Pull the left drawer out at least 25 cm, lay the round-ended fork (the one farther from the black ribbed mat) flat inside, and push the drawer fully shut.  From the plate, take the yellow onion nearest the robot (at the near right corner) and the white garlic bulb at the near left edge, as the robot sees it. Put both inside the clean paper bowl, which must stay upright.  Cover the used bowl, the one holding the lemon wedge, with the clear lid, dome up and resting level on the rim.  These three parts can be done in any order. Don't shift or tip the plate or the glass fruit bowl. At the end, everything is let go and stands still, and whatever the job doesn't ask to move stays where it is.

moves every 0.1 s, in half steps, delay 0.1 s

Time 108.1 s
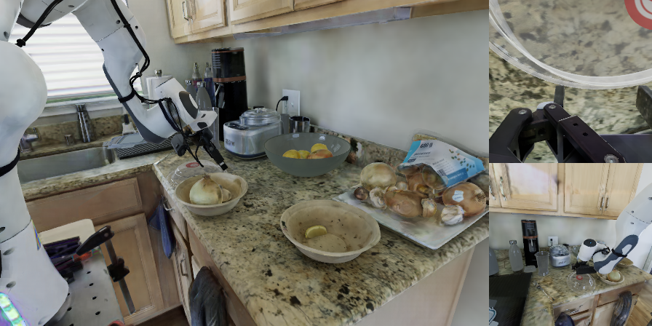C522 R477595489544588517463500593068e410462403

R478498490
R464498485
R457498479
R468496477
R472492474
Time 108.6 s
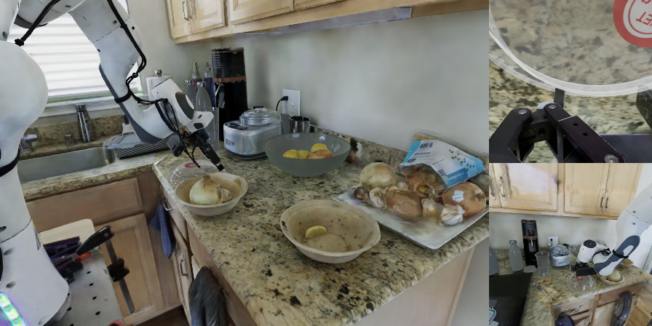C522 R473595489543588517461501592068e408462403

R477490473
R477488473502506500500
R480488476504506501500
R480486476504504503500
R480484476
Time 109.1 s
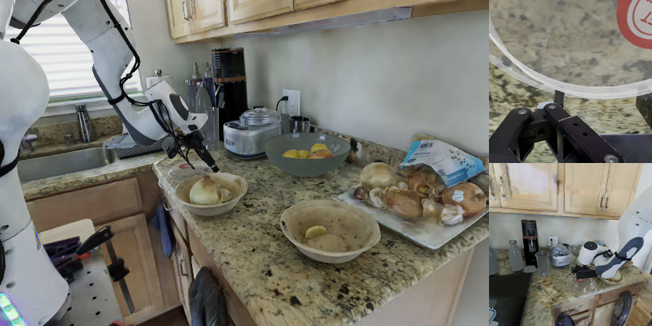C522 R469596488544588517461501592068e405462403

R481482474
R477482473
R481482474
R484482477
R490482478502506500500
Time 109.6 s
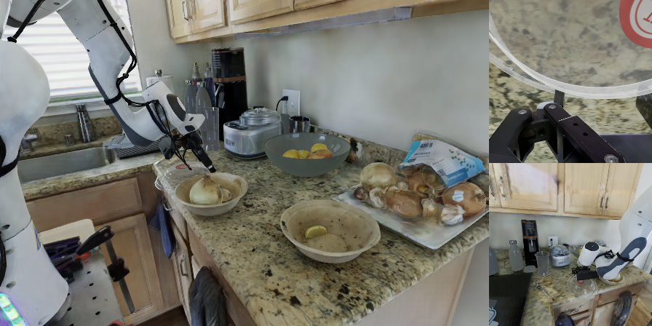C522 R466596487543589518461501592068e403461402

R494482480502506500500
R494482480502506500500
R494484480
R493486482
R494488489
